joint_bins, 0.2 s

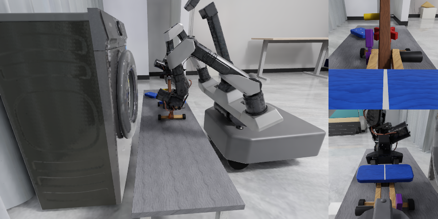R joints 10 104 -28 -30 58 -66, 266 -146 484, 7 89 -46, 100 -8 -1, 21. L joints -22 127 -43 -39 -50 64, 279 67 391, -5 -87 -49, -100 6 0, 53. Camera 451 1023 770, -12 -92 -37, -99 13 -1

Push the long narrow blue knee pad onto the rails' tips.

128 128 128 128 128 128 0 125 128 127 127 130 125 37
